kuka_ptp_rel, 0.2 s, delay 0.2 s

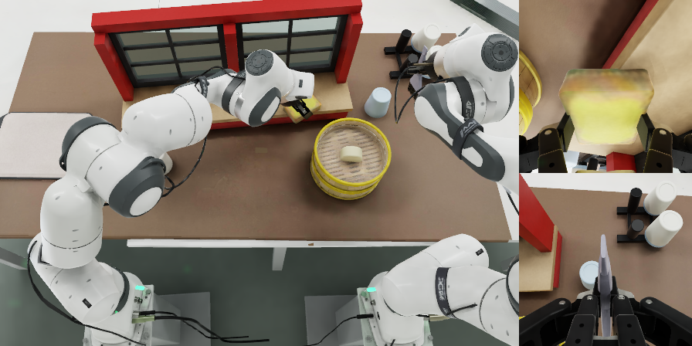R joints 26 -32 -31 -142 -20 148 6, 532 -446 275, 58 4 -81, 7 -100 -1, 11. L joints -48 26 -1 -100 -9 152 17, 537 -142 93, 25 -37 -90, 83 56 0, 63. Camera -175 -22 1135, 42 1 -91, 0 -100 -1

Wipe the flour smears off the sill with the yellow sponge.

R: GRIP(0.4)
L: PTP_REL {A1 -2.07, A2 6.01, A3 1.04, A4 10.19, A5 0.30, A6 -4.03, A7 -2.09}
L: GRIP(23.0)
